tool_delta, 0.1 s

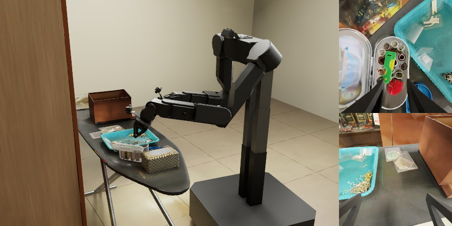R -113 716 2008, -88 36 -30, -32 2 95, 99. L -157 701 1625, -48 88 8, 22 4 97, 34. Camera 823, 0 34 94, 100 0 0

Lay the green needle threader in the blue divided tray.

L504499515497495500501
